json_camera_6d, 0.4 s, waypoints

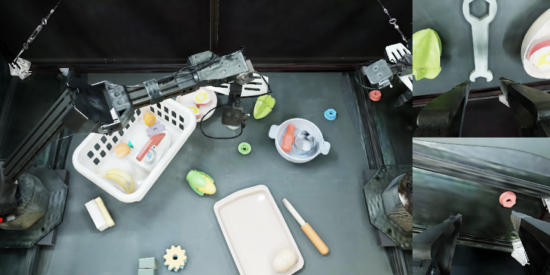R 481 -115 892, 1 44 90, -27 -87 42, 61. L 81 -128 937, 5 13 99, -99 -10 6, 36. Camera 851, -1 -44 -90
{"right": {"position": [0.481, -0.115, 0.892], "rotation": [-0.964, 0.245, -0.107, -0.267, -0.865, 0.424], "gripper": 0.061}, "left": {"position": [0.081, -0.128, 0.937], "rotation": [-0.107, 0.986, -0.125, -0.993, -0.100, 0.061], "gripper": 0.036}}

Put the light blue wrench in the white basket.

{"right": {"position": [0.480, -0.115, 0.892], "rotation": [-0.964, 0.245, -0.107, -0.267, -0.866, 0.422], "gripper": 0.061}, "left": {"position": [0.083, -0.123, 0.942], "rotation": [-0.117, 0.987, -0.112, -0.992, -0.112, 0.052], "gripper": 0.038}}
